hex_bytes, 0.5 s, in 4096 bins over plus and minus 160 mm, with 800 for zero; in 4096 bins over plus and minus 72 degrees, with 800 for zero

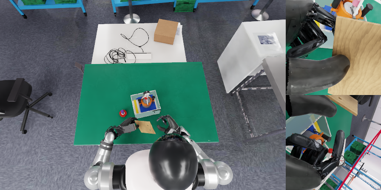R 80 956 237, -99 10 -2, -5 -39 92, 24, tips 35 135 105, 44 134 143, 30 99 79, 7 105 80, -18 110 73. L -44 1031 245, 90 33 -29, -20 -28 -94, 2, tips 69 -132 77, 87 -113 127, 48 -91 76, 27 -99 79, 11 -103 74. Camera 1287, -2 91 42, 100 2 0

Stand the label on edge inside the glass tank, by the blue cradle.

8E68179038AF6AC47BB3080080080080281180780080080080080080080080080084D75976B4AB682835FFF800800800800800800800800800800800800800800800
